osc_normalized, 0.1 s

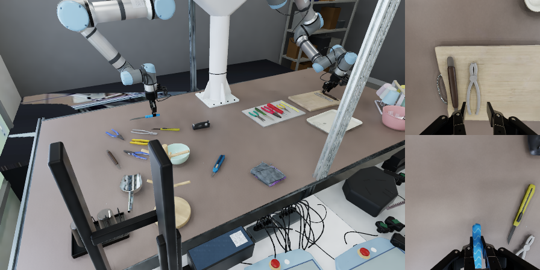R 125 -549 57, 1 0 -100, 99 -12 0, 19. L 402 736 75, -34 3 -94, -9 -100 0, 45. Camera 1445 -870 789, -74 38 -56, 45 89 0

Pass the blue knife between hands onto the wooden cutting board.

[0.000, 0.000, 0.000, 0.000, 0.000, 0.000, 1.00, -0.001, 0.000, -0.003, 0.000, 0.000, 0.000, -0.03]
